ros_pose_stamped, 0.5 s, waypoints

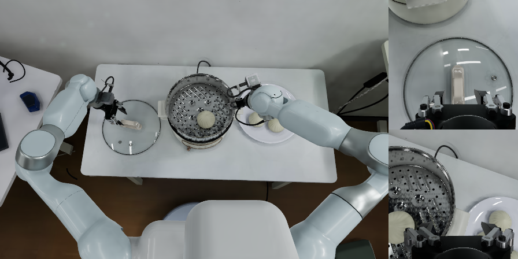R 569 -150 252, 39 15 -91, 36 -93 0, 90. L 536 357 108, -5 -30 -95, -98 17 0, 55. Camera 76 22 1345, 32 1 -95, 2 -100 -1
right_pose: {position: {x: 0.5689, y: -0.1497, z: 0.2522}, orientation: {x: -0.960, y: -0.180, z: -0.212, w: 0.038}}
right_gripper: {position: 0.0895}
left_pose: {position: {x: 0.5364, y: 0.3570, z: 0.1084}, orientation: {x: 0.635, y: -0.757, z: 0.098, w: 0.117}}
left_gripper: {position: 0.0549}

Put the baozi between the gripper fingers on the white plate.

right_pose: {position: {x: 0.5011, y: -0.0266, z: 0.2214}, orientation: {x: -0.953, y: -0.249, z: -0.169, w: 0.045}}
right_gripper: {position: 0.0898}
left_pose: {position: {x: 0.5365, y: 0.3571, z: 0.1085}, orientation: {x: 0.635, y: -0.757, z: 0.098, w: 0.117}}
left_gripper: {position: 0.0552}
